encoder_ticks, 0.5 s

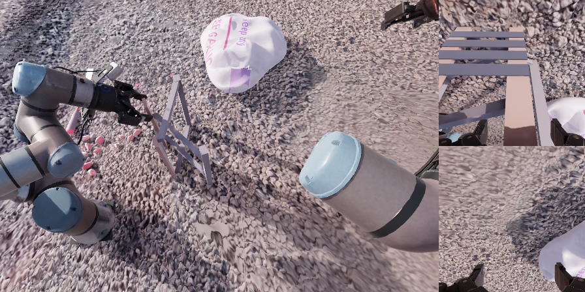R joints 44 -126 108 -92 -69 -40, 374 -533 425, 49 2 -87, 1 100 3, 88. L joints 38 -125 143 -151 -106 19, 278 216 274, 17 -69 -71, 97 24 1, 77. Camera -188 24 894, 45 -3 -89, -10 -100 -2
2554,613,3282,998,1260,1590,88,2479,629,3679,334,843,2259,77

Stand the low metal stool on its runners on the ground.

2554,613,3282,998,1260,1590,88,2474,641,3685,314,847,2254,78
